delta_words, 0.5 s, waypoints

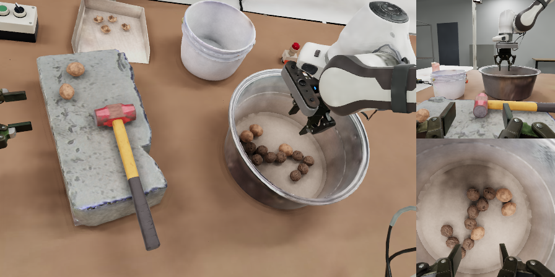R 410 698 523, 0 100 2, -38 -1 93, 55. L -182 654 418, 94 0 35, 35 0 -94, 66. Camera 847, 22 83 52, 97 -25 0

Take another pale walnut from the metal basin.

R right 26 down 71 near 3 tipnear 1 ccw 2 close 1 L right 2 up 2 away 3 tipaway 0 open 1
